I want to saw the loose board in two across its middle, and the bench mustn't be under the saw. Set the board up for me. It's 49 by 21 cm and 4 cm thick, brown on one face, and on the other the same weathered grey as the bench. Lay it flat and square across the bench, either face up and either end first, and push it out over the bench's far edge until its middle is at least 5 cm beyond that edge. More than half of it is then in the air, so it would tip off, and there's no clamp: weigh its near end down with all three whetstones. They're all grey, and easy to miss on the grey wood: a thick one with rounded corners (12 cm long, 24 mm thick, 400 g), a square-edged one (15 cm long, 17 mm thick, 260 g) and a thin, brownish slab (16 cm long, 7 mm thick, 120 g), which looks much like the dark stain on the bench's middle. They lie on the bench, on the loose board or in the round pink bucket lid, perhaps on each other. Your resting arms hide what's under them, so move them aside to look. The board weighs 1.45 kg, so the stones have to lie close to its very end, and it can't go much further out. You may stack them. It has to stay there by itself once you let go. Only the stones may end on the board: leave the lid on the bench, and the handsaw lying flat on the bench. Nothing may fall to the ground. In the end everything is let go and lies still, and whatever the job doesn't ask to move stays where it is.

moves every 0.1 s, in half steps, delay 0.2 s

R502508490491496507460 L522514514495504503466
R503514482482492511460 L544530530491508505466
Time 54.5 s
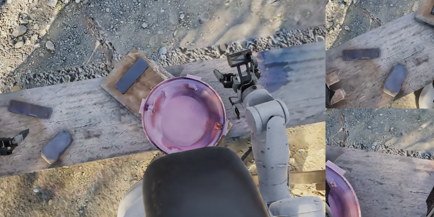C581 R558768333474557578595501531121e588764214 L394733281518560578597502476121e412738173

R509512485482494511460 L553530534491510505478e469464491
R509512485482494511460 L553530534489508504495e460452487
R507514481480492513460 L554540530484510507500
R509514483482494511469e536494516 L552536527489510506500
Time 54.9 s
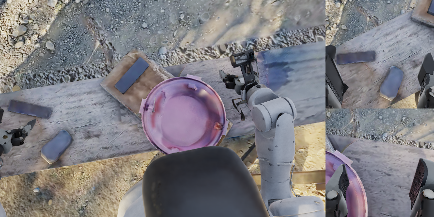C581 R557771328463565566592516536055e590764216 L404739288520566572596503471088e407734174

R509514485482494511485e546490516 L551530531491510505500
R511518482478492508495 L555532534489510504500e457454525
R511514486480492509500 L549530531489508506500e455450527
R509512485482494511500e548484514 L546536528488508508500
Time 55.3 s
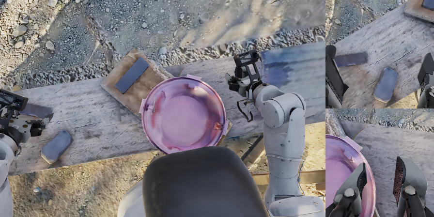C581 R558774324455570555588528538033e595763218 L413745293522571567594504466088e402728178

R509516481480492513500e561480513 L553536534489510506500
R513520482481492507500 L549530531489510504500
R511518484480494509500 L547530533489508506500
R507514483480492513500e544480514 L549532535489508506500
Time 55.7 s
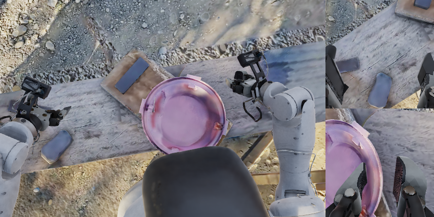C581 R558777320444573541582542538033e604760222 L424753300522578559591504459088e394721188

R509514483482492511500e557474512 L547528533491510507500
R515518482480494509500 L547526534491508505500
R510518479478492510500 L554530538491508505500
R509516483480492511500e538478515 L553526536491508503500
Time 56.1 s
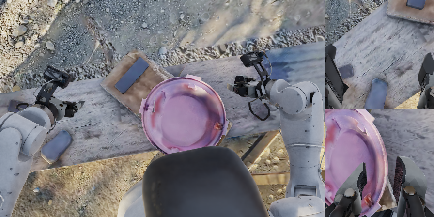C581 R559779316437572528576553536033e610757224 L432759305522582552589505455088e394721199

R509514485482494511500e546472514 L553526536491508503500
R514520480478492508500 L552530537491508505500e522510573
R509518481480492511500 L553528536491510505500e519500568
R507514485482494511500e529478517 L547528534491508507500
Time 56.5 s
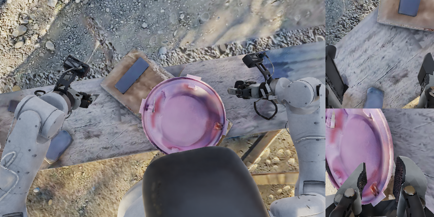C581 R560782311429569514569565532033e616753227 L443765312522586545586504449088e399728213

R505516481480492513500e535470518 L550530537489508506500
R511518482480492509500 L551530533489508504500
R509518483480492509500 L551528535491508505500e528490564
R505516481478492512500e532466526 L553532536489510504500e529482566
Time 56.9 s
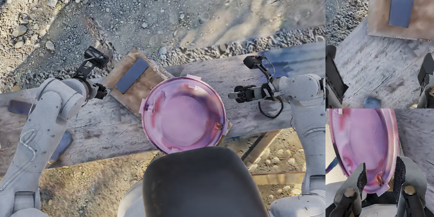C581 R560785307422563500561575525033e620749230 L452771319521590537583503444088e405729226

R509516481480492511500e534464526 L547528533489508504500
R515520482481492507500 L549528533489508504500
R509516483480492509500 L549530533491508507500
R507514485482494509500 L546528530491508505500e539480555
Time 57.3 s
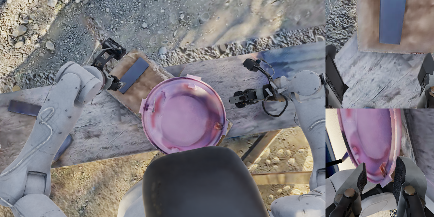C581 R561788303417555487552583517033e625744235 L462778325521593529580501439088e412728238

R510510492489496504500 L527516519493504503500e516472537
R509506497e519472518 L517512519497502506500
R504502501e520472514 L521514518497504504500
R506502501 L526514515496506501500
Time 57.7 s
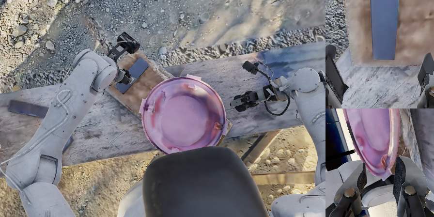C581 R561789301415549480547587512033e627740239 L468782330519595524578501437088e418725246

R504502501 L516510515496502501500e516478527
L514508513496502501500e510474524
Re516474513 L508506512
Re520468516 L509504508
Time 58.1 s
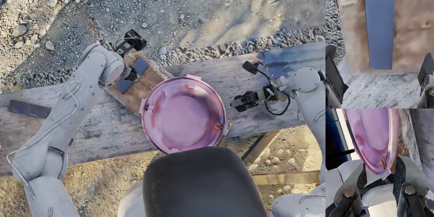C581 R561790301415549479547587512033e630736241 L473785332518596520576499435088e422723251

R508502501 L507504505500502502500
R506500503 L507504505e505482515
L509504506498502502500e505478515
Re510480510 L503504509
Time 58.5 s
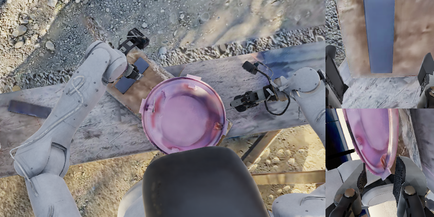C581 R562790301416549479548587512033e632733242 L475786333519596519575499434088e424722253

Re512476512 L501502506
R506500501
hold
hold
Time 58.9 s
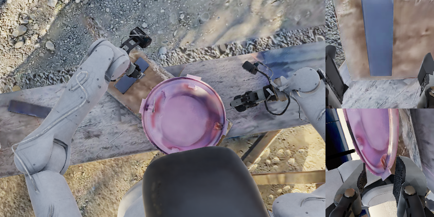C581 R562790301416550479548587512033e632731243 L475786334518597518575499434088e425720255

hold
R478520496 L497526495
R457540491 L492552490500498500500
R452540486 L489558484
R460530487 L488556486498496502500
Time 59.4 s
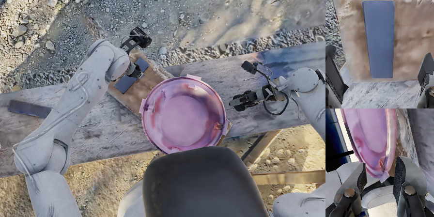C581 R558793301416550480549587512033e632732243 L475790334518596519575499434088e425721254

R461526489 L490556490
R460526487e490506510 L493554491
R460524487e490506510 L499544494
R471516491 L501530496
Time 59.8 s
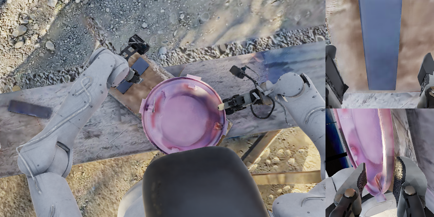C581 R550799299415550480548587511033e628736244 L473801332517597519576500435088e426724252

R479512494 L501522496
R488506498500500500468 L500512498500500500460
R494502497500500500468 L500506498498500500460
R498502500500500500480 L500504498498500500460
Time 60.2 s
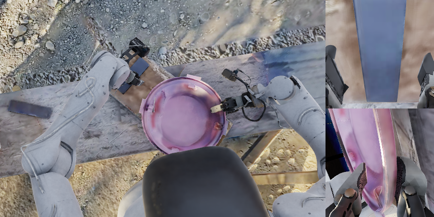C581 R546802297416550480548587512014e627737245 L473805332517597519576499435066e427726252

R498500500500500502493 L500502498500500500460
R498500500500500500493 L500500498500500500460
R498498500500500500493 L500500498500500500460
L500500500500498500460
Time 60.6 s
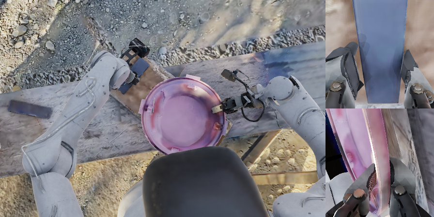C581 R546802297416550480548587512008e627737245 L473805332517597519576499435047e427726252

R498490500 L500492500
R498480500 L500482498
R500462502 L500456500
R500450502 L499432504
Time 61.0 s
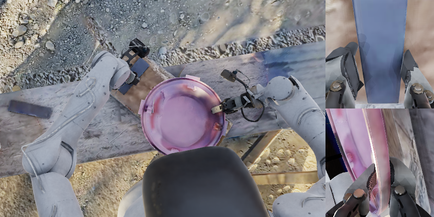C581 R546800297416550479549587512008e628736245 L473804331517597518576499435047e426725252

R500466502 L501434508
R500486502 L501452506
L500468502
L499472504
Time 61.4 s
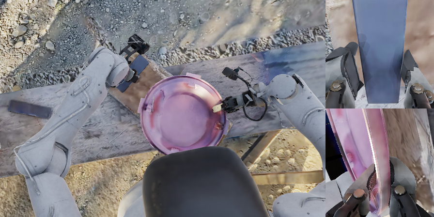C581 R546795297416550480549587512008e630734244 L473794331517597518576499435047e424723252

L499476504
Re503490509 L499480504
Re505490509 L500484502e491480507
L500484502e491476507
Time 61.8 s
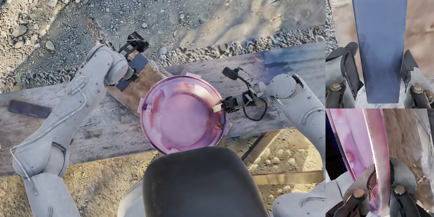C581 R545794297416550480548587511008e630733244 L473790331517597518576499436047e423720253

L497484504
L499484504
L500488502
L500492502
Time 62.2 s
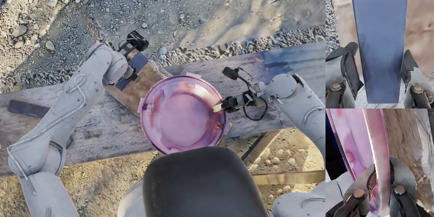C581 R546794297416550480548587512008e631733245 L473788332517597518576499435047e422718253

L500494502
L500494502
L500494502
hold
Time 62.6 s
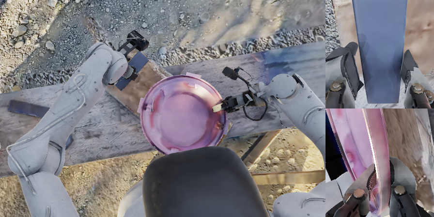C581 R545794297416550480548587512008e631733245 L473787332517597518576499435047e422718253

hold
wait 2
R531500499500512500493
R560500496500526500493
R564506493498524498493
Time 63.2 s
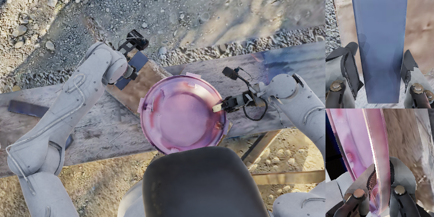C581 R546793298414549483547587511008e632731243 L473787332517597519576499436047e421718253

R565508489496524497493
R568504492498528500493
R563506489499522496493 Le495484505
R563508487499524496493 Le495482505
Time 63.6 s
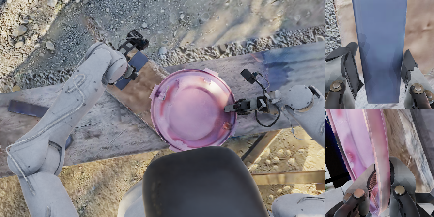C581 R559793298412548500548588501008e640722236 L473787332517597519576499436047e421717254

R568502492498530500493
R559508488496520497493
R551508488499518496493 L524504480500500498490
R550504490498524498493 L545504461501500496490
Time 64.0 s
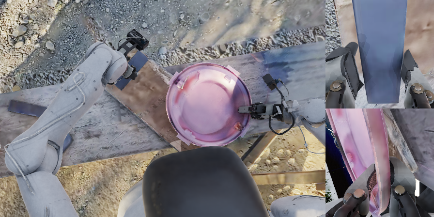C581 R571794297414549515548587492008e645711231 L473786332517597519577499436047e420716254

R555506487496524497493 L553506454501502494490
R555508487498522498493 L551508454
R555506489498524498493 L553508450499500496490
R550506490496524497493 L553508452499500494490
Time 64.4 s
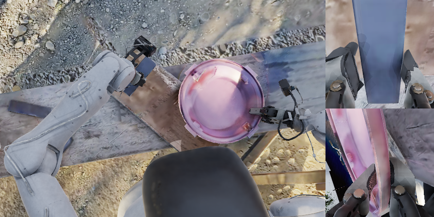C581 R580794297418548531545588484008e647701231 L482786325519596520577498437047e420718252

R548504490498522498493 L553506452
R550504490498524498493 L555506451501500496490e503508496
R546506490498524498493 L555506453499502494490
R544504491498522500493 L555506451499502494490
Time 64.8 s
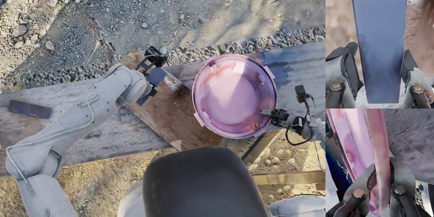C581 R591794297425549545542587475008e648694231 L493787316522595521578495438047e420720251

R546504494498524500493 L557506451501500494490
R543504495498524498493 L557506451
R539504495498524500493 L555506451501502496490
R541504497498524500493 L557506451499500494490
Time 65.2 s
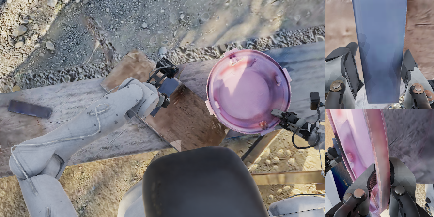C581 R600794296435549558537587467008e647690232 L503787307526594521578493438047e421723250

R541506499498522498493 L555506453499502494490
R538506501500522500493 L555506453501502494490
R538508503500526500493 L560506449501500494490
R536510500498524500493 L558506449
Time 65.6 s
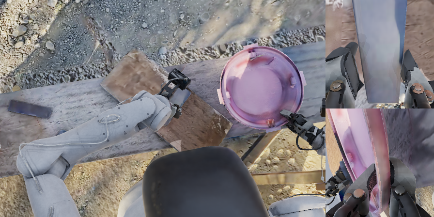C581 R608795297446549569530587461008e647688232 L513788299529593522578490439047e425726250

R533512500498522500493 L557504451499502494490
R536516504500524500493 L557504451501500494490
R532518503500524500493 L555504451501500494490
R520528501500516500493 L558504449499502494490
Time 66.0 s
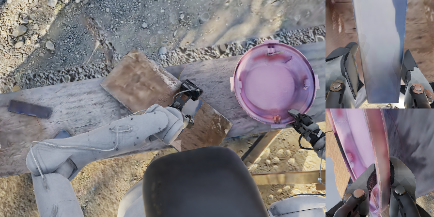C581 R616797298460550577522587456008e647689232 L524789290532592523579488440047e429730250

R512536500500508500493 L558504449499502494490
R508536499500506500493 L555504451
R506538501 L555512451500500498490e545534487
R500540500 L557520451500498502490e555536487
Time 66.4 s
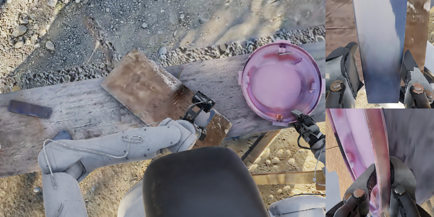C581 R620803299468550580518587454008e648694230 L535789281535591523578485440047e436734250

R498532502 L547520453
R496522501 L527532472496498511490
R498518502 L513548486494496521490
R498512502500498500525 L507554493494496525490
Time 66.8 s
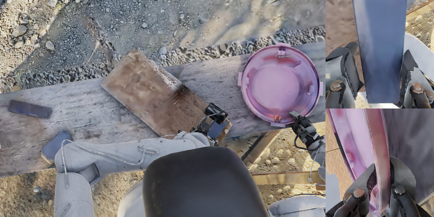C581 R620809299468550581518587454008e648701229 L542793273531592523580488442047e445738250

R498504502500498500525 L502554500496496526490e560500506
R500500502500500500519 L502540500499498516490e537506496
L505526497
R508490479 L503514494498502502535
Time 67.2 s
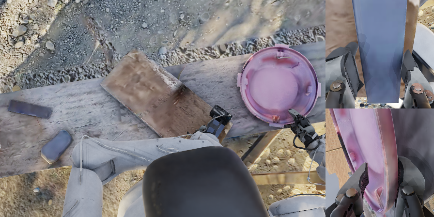C581 R620810299468549581518587454031e648702229 L543803273515597521583499444047e454737251

R515478458 L501506496498502502535
R522476445 L503502496500500500530
R522476445 L500502498500500500511
R521464451 L502478498502502486500
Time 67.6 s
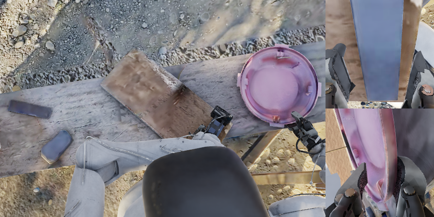C581 R623805292468549581517587455031e648696230 L543804273515597521583499444080e454739250

R518454454 L503456496505506472500
R517438462 L501446496505506468500
R513424472 L499446494505506468500
R510446492 L501470494503504480500e465520468
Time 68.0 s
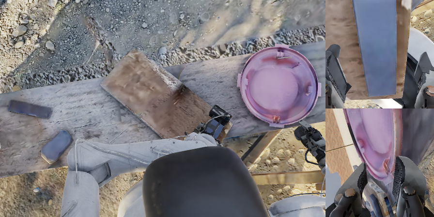C581 R625795284468550580517587453031e647686230 L544795273533591524579487441081e447740247

R504480499 L497496495e491516480
L501504492
L501502496
L501502496
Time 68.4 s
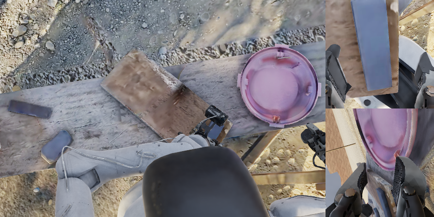C581 R626790283468549581517587454032e647680229 L544793273538589525578483440081e442742244

L501502496
L501504496
L501502496
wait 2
R476502510497496495479 L470502507497500504460
R450502522492494490479 L443502514495502505460
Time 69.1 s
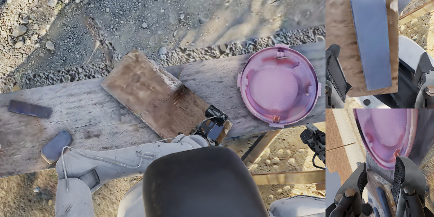C581 R626790283468550581518587454032e647679229 L544793273538589524578483440081e441742244

R438494528493494491486 L435500523497502506460
R436492530493494491500 L435498523497502506461
R434494529492492490500e500494488 L431496521495502505473
R436492530495492493500e502498488 L433496523497500506487
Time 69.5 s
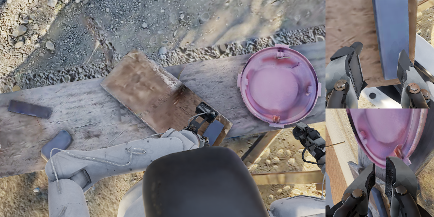C581 R615792287470560574528580447011e646677228 L531793276535592520577484438018e433739243

R438490532495494493500 L435498523497500506500
R432494529493494493500 L431498521497502506500
R432492529495494493500 L433498521497502506500
R432494527493494493500 L433498521497502506500
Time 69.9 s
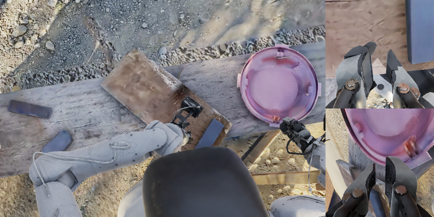C581 R605792291471565570536575445011e647677227 L519793279532593517577485438011e425736242

R430494528491494492500 L431498523495500505500
R432492529493494495500 L435498523497500506500
R430494528495492493500 L433498523497500506500e462466497
R428496530493492493500 L429498522495502505500e460462497
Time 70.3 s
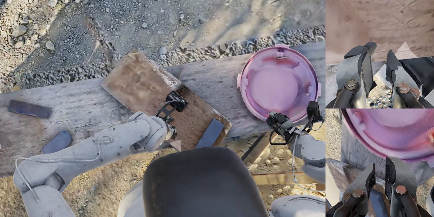C581 R593792296473572564544568441011e647682228 L506792283529595514576486437011e417731239

R430494528493494495500 L431500525497502508500
R430492530495494495500 L433500523497500508500
R426494530493494493500 L429498522497500506500
R428492528493494495500 L433498523497500506500
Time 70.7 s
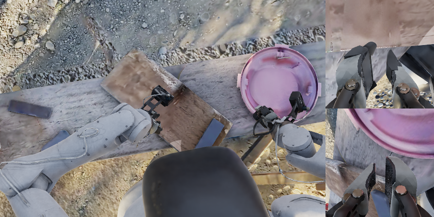C581 R580793301478579557553559439011e647696231 L492792286526596510575486436011e410725238

R424490529494494497500 L431498523497500506500
R428494530493494495500 L429498524497500506500e474466496
R428494528493494495500 L431498523497500506500e476464498
R454492520 L431498523497502508500
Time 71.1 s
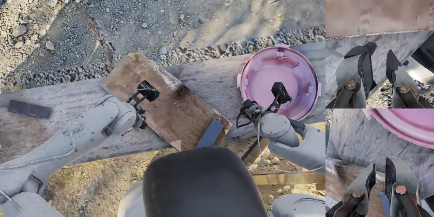C581 R570793305481584551559551438011e645708234 L480792290523597507575487435011e406721236

R476492510 L429500522495500507500
R495498503 L433500521495500505500
L433498521497500506500
L435498521497500506500
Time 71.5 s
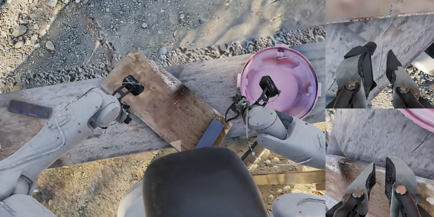C581 R564792307481585550560550438011e642717237 L465792294519598503574488434011e402716235

L442500520
L457500515497500504500e491476503
L470508511e495478507
L474514510
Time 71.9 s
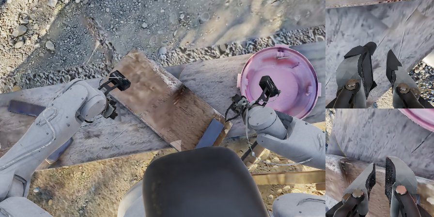C581 R564792307481585550560550438011e642717237 L456792297516599501574488434011e400714234

L477516504
Re501488506 L481514505498500502500
Re503488507 L485514504
R504498503 L489512502
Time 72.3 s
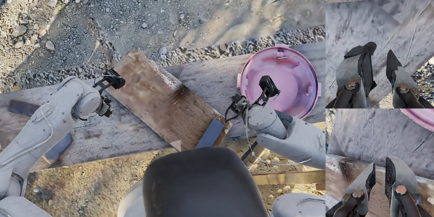C581 R563792307480585549560550438011e642717238 L452794298515599501574489434011e400712234

L492510501
L492510501e499488508
L492510501500500502500e501486508
L487506504
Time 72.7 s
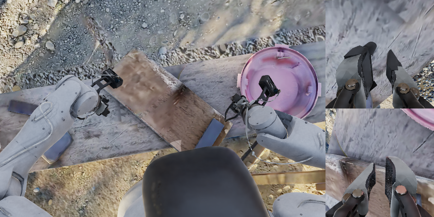C581 R564791307481585550560550438011e642716238 L451796298516599500574488433011e400712235

L491504505
L495502503
hold
hold
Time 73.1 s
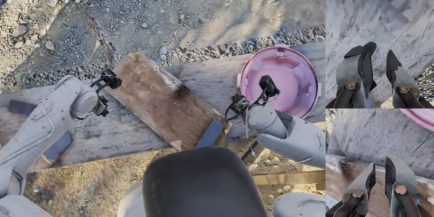C581 R564792307481585550560550438011e642716238 L449797299514599500574489434011e400711236

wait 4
R498530498 L502526500
R497560495 L504552503
R496562487 L505554497
R494562487 L505554497
R493568491 L506560501
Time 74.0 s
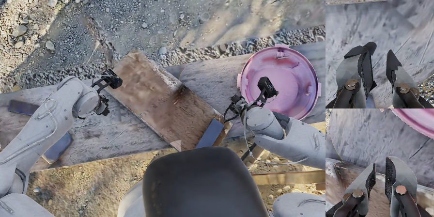C581 R564800307481584550560550438011e641719239 L449804300514599500574490433011e402713237

R494560489 L506552499
R487538482 L511528506
R480522476 L516512515
R480514476 L518506515
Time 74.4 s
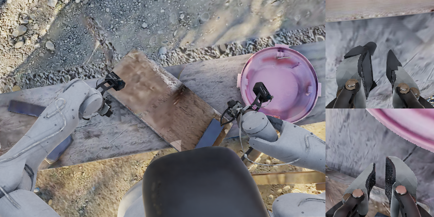C581 R563810306481584550560550438011e638724239 L451812301514599500574490434011e405717239

R483506481 L512502512
R488502486498500502500 L508500514500502502500
R489502482495500503500 L505500515502502502500
R491502480493502503500 L505500517504502503500e511510506
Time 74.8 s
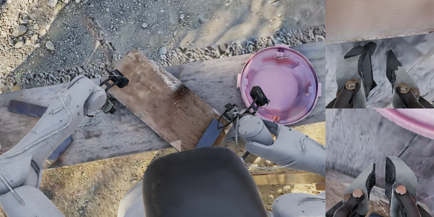C581 R562811303482584551560550438011e638726238 L453813304514599500574490433011e408718242

R493502481493502503500 L507500517506502503500
R495502483493500503500 L511498518504504503500
R495502485493500503500 L511498516504504501500
R495504485494502501500 L513498518504504501500
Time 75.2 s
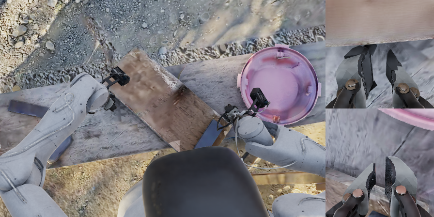C581 R562811302482585549558549435010e638726238 L453814307510599502573494432010e410719243

R494502487494502501500 L511498518506504501500
R495502485494502501500 L513496518506504501500
R495502485 L513496518504502501500
R495502483493502503500 L514496523506504503500
